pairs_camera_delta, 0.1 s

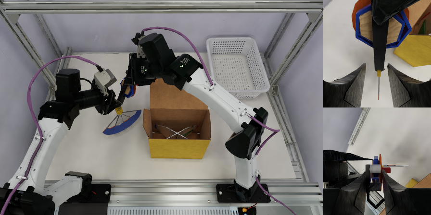R -112 -93 782, -70 -9 71, 72 -17 68, 24. L -165 -31 825, 71 -23 67, 60 69 -40, 39. Camera 954, -1 -51 -86

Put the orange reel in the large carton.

R: position x=+2 y=-2 z=-4 rotation rx=+0.0 ry=-0.6 rz=+0.4 grip=-24 | L: position x=-26 y=+26 z=-3 rotation rx=+0.4 ry=+2.5 rz=+0.2 grip=+1
